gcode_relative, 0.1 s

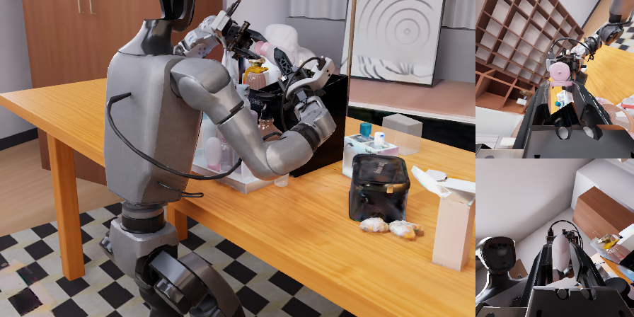R 271 -54 307, 12 76 63, 72 37 -58, 26. L 270 5 313, 4 -99 -14, -62 9 -78, 30. Camera -593 -972 530, 59 73 -35, 78 -63 1

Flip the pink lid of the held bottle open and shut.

T1 G91 G1 X-1.6 Y-0.2 Z0.4 A1.1 B0.5 C1.7 S12.5
T2 G91 G1 X-2.1 Y-0.2 Z1.3 A-0.9 B0.7 C-1.0 S24.5
